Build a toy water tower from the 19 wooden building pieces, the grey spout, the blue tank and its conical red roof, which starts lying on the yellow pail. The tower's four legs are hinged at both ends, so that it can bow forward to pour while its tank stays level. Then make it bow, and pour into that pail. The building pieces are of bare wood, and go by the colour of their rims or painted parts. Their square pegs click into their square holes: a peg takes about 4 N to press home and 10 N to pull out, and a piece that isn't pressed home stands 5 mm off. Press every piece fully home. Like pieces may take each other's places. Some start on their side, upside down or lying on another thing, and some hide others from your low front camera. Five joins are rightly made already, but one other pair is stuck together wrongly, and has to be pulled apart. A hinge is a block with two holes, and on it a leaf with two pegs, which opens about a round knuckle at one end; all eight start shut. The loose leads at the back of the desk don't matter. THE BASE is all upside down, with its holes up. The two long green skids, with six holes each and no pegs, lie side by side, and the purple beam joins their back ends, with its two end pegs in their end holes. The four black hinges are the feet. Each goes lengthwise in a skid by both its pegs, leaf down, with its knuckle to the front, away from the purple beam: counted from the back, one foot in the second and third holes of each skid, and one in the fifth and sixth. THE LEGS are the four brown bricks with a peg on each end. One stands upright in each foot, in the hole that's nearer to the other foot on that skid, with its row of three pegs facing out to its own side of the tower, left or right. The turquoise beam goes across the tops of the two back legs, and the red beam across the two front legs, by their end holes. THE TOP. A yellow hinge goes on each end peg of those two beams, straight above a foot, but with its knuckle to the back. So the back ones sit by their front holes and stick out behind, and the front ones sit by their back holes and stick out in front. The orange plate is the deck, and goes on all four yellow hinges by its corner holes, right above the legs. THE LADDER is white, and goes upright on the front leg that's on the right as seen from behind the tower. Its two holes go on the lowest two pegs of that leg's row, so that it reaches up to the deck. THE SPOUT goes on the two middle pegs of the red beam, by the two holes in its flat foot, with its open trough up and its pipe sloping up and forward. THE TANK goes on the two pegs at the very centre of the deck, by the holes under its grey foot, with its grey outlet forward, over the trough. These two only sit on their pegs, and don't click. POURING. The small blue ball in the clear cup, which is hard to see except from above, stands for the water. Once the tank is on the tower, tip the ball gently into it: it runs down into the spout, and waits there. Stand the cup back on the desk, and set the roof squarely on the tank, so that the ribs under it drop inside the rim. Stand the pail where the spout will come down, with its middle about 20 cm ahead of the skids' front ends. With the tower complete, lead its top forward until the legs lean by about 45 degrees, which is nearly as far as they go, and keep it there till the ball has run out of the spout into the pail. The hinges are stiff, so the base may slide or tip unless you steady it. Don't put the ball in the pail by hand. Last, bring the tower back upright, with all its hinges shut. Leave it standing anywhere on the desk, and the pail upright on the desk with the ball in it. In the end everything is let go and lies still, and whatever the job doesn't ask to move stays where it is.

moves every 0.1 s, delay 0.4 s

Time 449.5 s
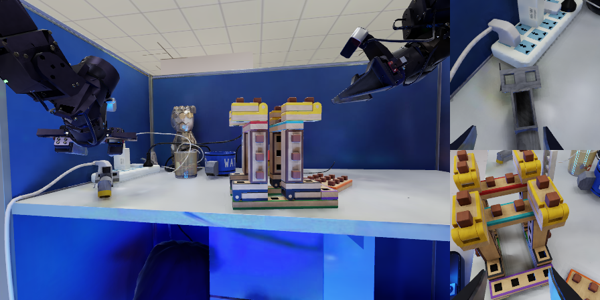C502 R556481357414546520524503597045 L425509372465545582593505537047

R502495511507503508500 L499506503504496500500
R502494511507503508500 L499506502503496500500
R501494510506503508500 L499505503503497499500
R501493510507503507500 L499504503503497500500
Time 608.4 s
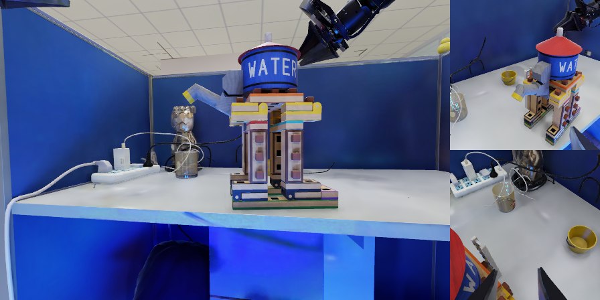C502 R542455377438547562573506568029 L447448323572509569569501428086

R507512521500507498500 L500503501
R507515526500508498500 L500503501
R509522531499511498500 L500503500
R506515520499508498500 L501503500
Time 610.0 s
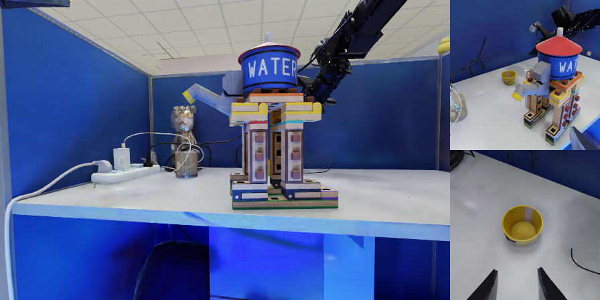C502 R551487411470559575594504535029 L447448323572509569569501428086

R503516516502507499500 L499503501
R502518520503508499500 L499503501
R502526522502509498500 L500503501
R501519515501507499500 L500503501
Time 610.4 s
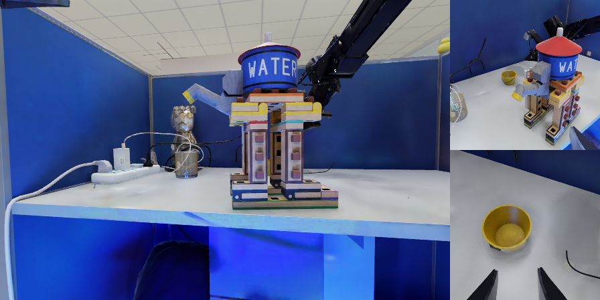C502 R552498418478560577597502526029 L447448323572509569569501428086

R500510514502505499500 L499503501
R500506514503504499500 L499503501
R500510512502504499500 L500503500
R499510509502503500500 L501503500
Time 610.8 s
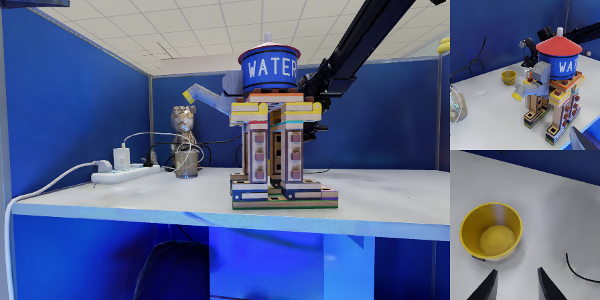C502 R552507424486560578598501517029 L447448323572509569569501428086

R499505509502502500500 L501503500
R500502508502502499500 L500503501
R500502507502502499500 L499503501
R500503506502502499500 L499503501
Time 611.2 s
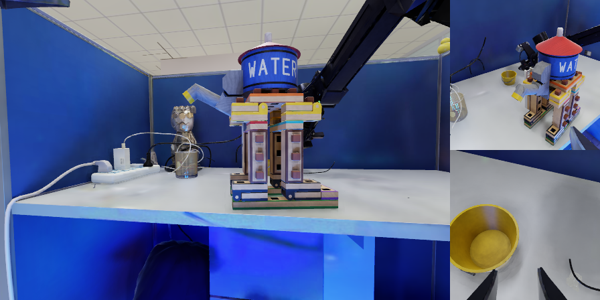C502 R552512428489560580599500514029 L447448323572509569569501428086

R500503506502502499500 L500503501
R501502506502503499500 L500503501
R501499505 L499503501
R501498503 L499503501
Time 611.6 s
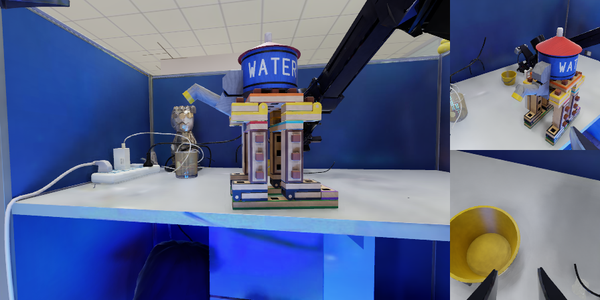C502 R551514431489559580599500513029 L447448323572509569569501428086

R501496502 L500503501
R501496502 L500503500
R501497502 L500503501
R501497502 L500503500
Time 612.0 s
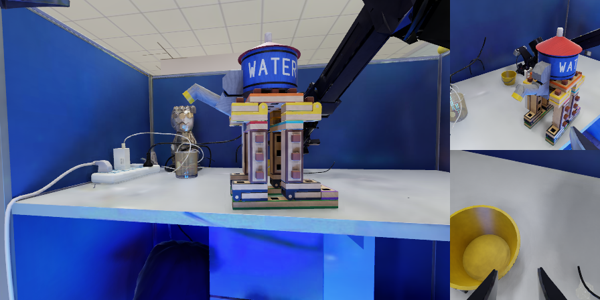C502 R551516432491559580599500511029 L447448323572509569569501428086

R501497501 L500503500
R501497501 L500503500
R501496502 L500503501
R501496502 L500503501
R501497501 L500503500
R502498501 L501502500
R501498501 L501503500
R501498501 L500503501
R501498501 L499502501
R501498501 L499502501
